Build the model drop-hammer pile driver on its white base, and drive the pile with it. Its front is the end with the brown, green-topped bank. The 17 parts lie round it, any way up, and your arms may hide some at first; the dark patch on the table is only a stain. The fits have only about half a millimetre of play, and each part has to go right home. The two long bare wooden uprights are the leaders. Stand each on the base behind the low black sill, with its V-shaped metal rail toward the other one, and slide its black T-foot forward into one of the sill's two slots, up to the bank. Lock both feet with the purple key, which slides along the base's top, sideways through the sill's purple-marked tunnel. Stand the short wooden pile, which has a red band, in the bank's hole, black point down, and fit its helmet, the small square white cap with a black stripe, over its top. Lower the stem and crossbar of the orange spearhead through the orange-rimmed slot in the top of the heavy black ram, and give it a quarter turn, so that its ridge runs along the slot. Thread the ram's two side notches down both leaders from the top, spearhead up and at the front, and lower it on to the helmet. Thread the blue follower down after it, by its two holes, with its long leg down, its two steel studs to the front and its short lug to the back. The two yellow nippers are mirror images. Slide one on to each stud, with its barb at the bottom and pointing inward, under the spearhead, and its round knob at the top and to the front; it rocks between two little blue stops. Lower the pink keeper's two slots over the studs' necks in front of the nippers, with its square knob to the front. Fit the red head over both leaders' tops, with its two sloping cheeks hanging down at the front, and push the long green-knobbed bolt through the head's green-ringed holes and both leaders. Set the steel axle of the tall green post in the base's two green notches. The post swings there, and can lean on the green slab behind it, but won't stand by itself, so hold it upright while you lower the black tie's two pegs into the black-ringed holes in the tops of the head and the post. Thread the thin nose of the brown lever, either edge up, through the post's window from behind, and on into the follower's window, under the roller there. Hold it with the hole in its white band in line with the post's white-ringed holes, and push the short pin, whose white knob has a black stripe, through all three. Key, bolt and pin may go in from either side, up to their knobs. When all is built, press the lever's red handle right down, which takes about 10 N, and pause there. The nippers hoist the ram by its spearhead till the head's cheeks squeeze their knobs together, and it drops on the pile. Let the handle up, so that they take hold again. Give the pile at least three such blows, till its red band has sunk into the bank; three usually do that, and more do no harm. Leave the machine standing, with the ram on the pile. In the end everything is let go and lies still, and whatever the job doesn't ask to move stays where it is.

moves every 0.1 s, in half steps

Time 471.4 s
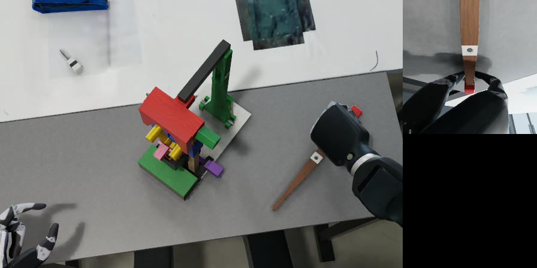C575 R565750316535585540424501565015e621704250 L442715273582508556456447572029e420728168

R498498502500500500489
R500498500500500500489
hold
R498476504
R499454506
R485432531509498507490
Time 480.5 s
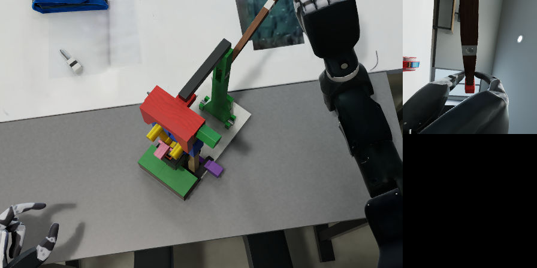C575 R537689363459490591489402484016e578713271 L442715273582508556456447572030e420728168

R495504491
R495504491
R495504489
R495502489
R495504489
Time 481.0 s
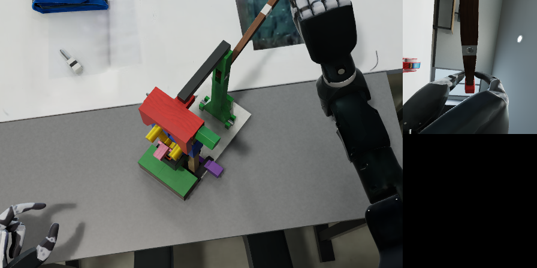C575 R535690361459490591489402484016e578715270 L442715273582508556456447572030e420728168

R493504491
R497502494e489514491
Re491510493
hold
hold
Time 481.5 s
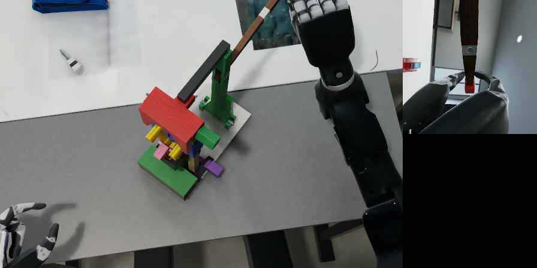C575 R535690360460490591489402484016e577717268 L442715273582508556456447572030e420728168

hold
hold
hold
hold
hold
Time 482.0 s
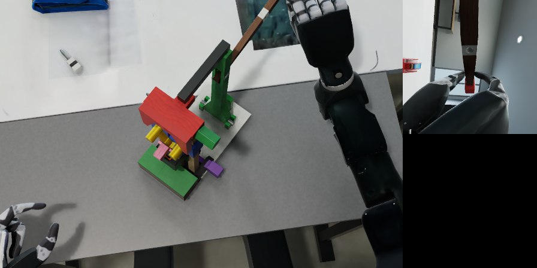C575 R534690360459490591489402484016e577717268 L442715273582508556456447572030e420728168

R496502496
R493502491498500502490
R491502491
R493504489
R495504489
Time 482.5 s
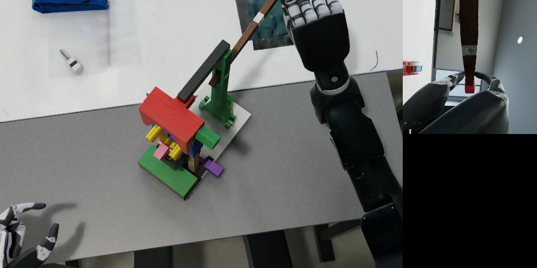C575 R532691358458491590489402485016e577719266 L442715273582508556456447572030e420728168

R495504491
R495504491
R493506489
R495504491
R495504491
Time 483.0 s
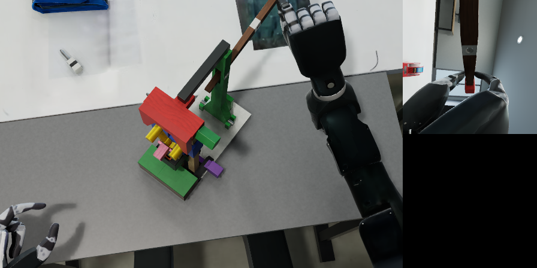C575 R531691356459490591490402485016e577721264 L442715273582508556456447572030e420728168

R493504489e489514487
R493504489e489514487
R491506489
R489508489
R493504489
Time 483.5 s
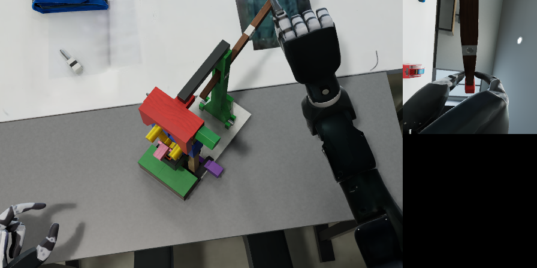C575 R529692353459491591490402485016e575723262 L442715273582508556456447572030e420728168

R495504489
R493504489
R495506491
R495504491
R495504491
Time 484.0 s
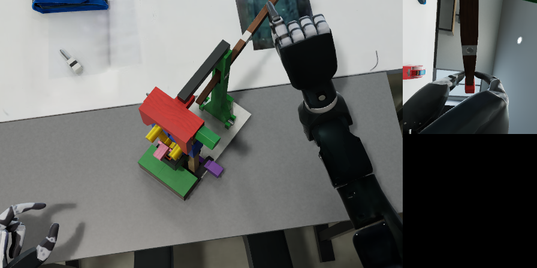C575 R528692351459491591490402485016e575725260 L442715273582508556456447572030e420728168

R495504491
R493504491
R493504489
R493504489
R495504489
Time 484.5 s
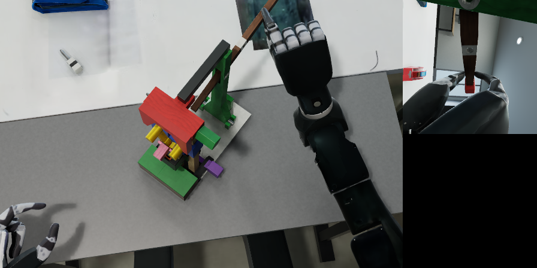C575 R526693349459490591490402485016e574726258 L442715273582508556456447572030e420728168

R493506489498502502490
R495504491e489510489
R493504491
R491504489
R491504489
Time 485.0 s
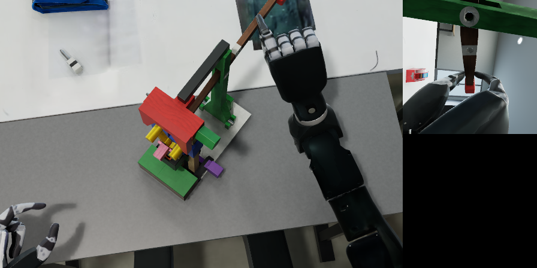C575 R524694346459491591490402486016e573728256 L442715273582508556456447572030e420728168

R496504496
hold
hold
hold
hold
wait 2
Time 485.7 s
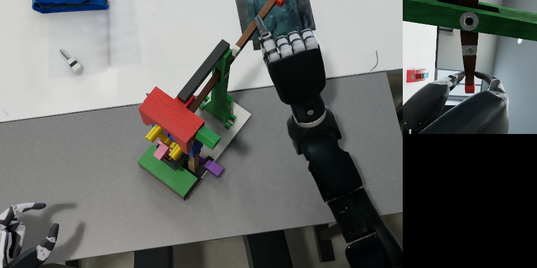C575 R524694346459491591490401486016e573729256 L442715273582508556456447572030e420728168

R496500496
R493502491502498500490
R493506491
R491506489
R489506487
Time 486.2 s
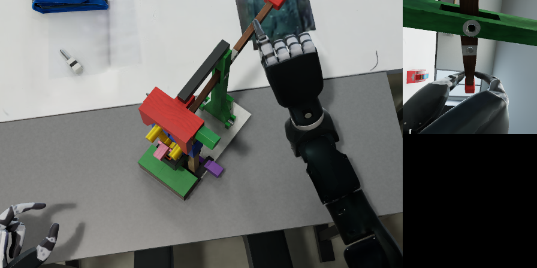C575 R522694344459490591490402485016e572729255 L442715273582508556456447572030e420728168

R493504491
R493504491
R491502489
R493502489
R493504489
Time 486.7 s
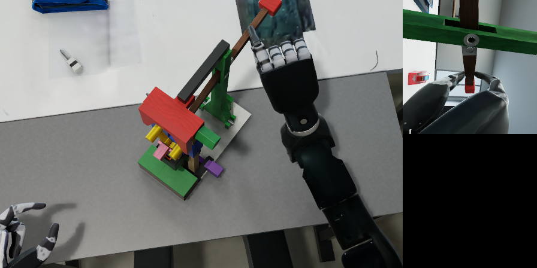C575 R521695342459490591490402485016e571730253 L442715273582508556456447572030e420728168

R493504489
R493504491
R493502491
R493500489502500498490
R491500489504500496490
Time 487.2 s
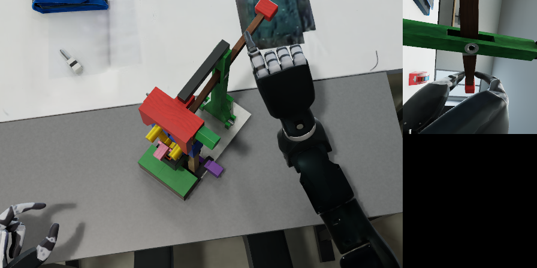C575 R519695340459490591489402484016e571731252 L442715273582508556456447572030e420728168

R493500489504500496490e491506493
R493498489504500498490e491506493
R491500489504498498490
R495500493
R496500496
